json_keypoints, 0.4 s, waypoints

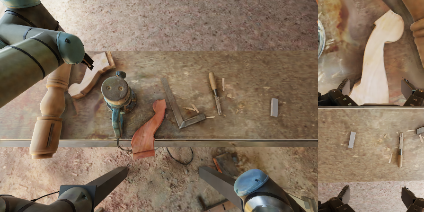R 380 -466 416, 48 1 -88, 1 100 2, 88. L 625 403 118, -1 0 -100, 29 96 0, 88. Camera 258 32 669, 28 0 -96, 0 -100 0
{"right": {"points": [322.6, -468.1, 521.0, 379.7, -520.1, 414.5, 381.2, -412.6, 417.2]}, "left": {"points": [625.9, 403.2, 237.5, 640.5, 454.9, 117.5, 609.4, 351.9, 117.6]}}

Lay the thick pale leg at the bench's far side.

{"left": {"points": [628.2, 402.4, 144.9, 642.2, 454.2, 24.8, 612.2, 350.9, 24.9]}}
